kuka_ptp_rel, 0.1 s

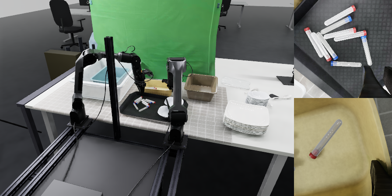R joints 15 115 -81 -8 40 32, 446 -192 57, 33 -1 -94, -18 -98 -6, 8. L joints -57 104 -85 1 65 -9, 226 -30 140, 10 -14 -98, -74 -68 2, 20. Camera -906 -398 774, 83 24 -50, 28 -96 0

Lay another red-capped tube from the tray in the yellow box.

R: GRIP(1.9)
L: PTP_REL {A1 1.49, A2 1.29, A3 -0.91, A4 0.15, A5 0.08, A6 -0.50}
L: GRIP(16.6)
